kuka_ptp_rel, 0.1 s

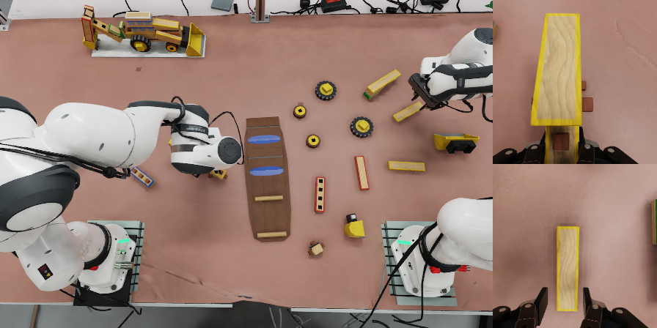R joints -31 17 22 -134 -15 150 -116, 516 -591 65, 1 -1 -100, 87 48 0, 44. L joints -52 15 -3 -140 37 136 -146, 296 224 47, 23 39 -89, 86 -51 0, 32. Camera -49 27 1057, 31 3 -95, 0 -100 -3

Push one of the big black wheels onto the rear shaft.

R: PTP_REL {A1 0.34, A2 -0.54, A3 0.58, A4 -0.65, A5 0.04, A6 0.11, A7 0.65}
R: GRIP(42.9)
L: GRIP(0.0)
